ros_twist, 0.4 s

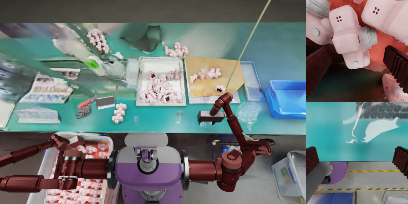R 375 -401 79, -1 1 -100, -2 -100 -1, 92. L 219 564 -50, 7 -13 -99, -38 91 -15, 64. Camera -113 -39 1284, 48 3 -88, 2 -100 -2

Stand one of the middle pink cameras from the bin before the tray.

right_twist: {linear: {x: 0.000, y: 0.000, z: 0.000}, angular: {x: 0.00, y: 0.00, z: 0.00}}
right_gripper: {position: 0.092}
left_twist: {linear: {x: 0.001, y: -0.001, z: -0.049}, angular: {x: 0.13, y: -0.04, z: 0.01}}
left_gripper: {position: 0.062}
